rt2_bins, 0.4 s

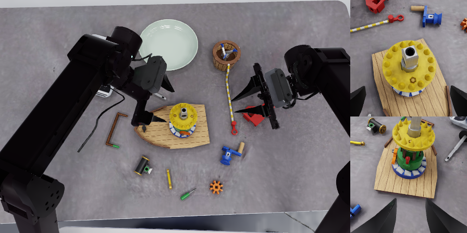R 385 -154 131, -12 81 -57, 97 21 10, 30. L 377 36 157, -15 -63 -76, -97 24 0, 84. Camera 148 13 748, 32 0 -95, 0 -100 0

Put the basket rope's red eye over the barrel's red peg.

0 137 103 94 67 120 175 171 129 128 129 128 128 128 10
